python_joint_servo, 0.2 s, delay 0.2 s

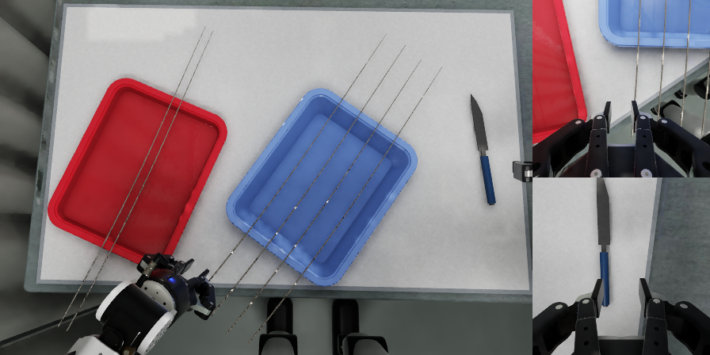R joints -22 -23 8 -79 58 -1 83, 427 -342 100, 25 5 -97, 9 -100 -2, 43. L joints 11 37 -15 -124 -54 -4 -79, 239 238 102, 23 -20 -95, -56 -83 4, 29. Camera 290 113 837, 15 1 -99, 2 -100 -1
right.servo_j([-0.382, -0.407, 0.145, -1.382, 1.004, -0.021, 1.447])
right.gripper.move(0.043)
left.servo_j([0.197, 0.650, -0.256, -2.160, -0.934, -0.070, -1.379])
left.gripper.move(0.029)

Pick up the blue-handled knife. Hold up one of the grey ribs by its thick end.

right.servo_j([-0.496, -0.364, 0.296, -1.185, 1.012, 0.006, 1.394])
right.gripper.move(0.042)
left.servo_j([0.166, 0.710, -0.382, -2.159, -0.945, -0.010, -1.415])
left.gripper.move(0.028)
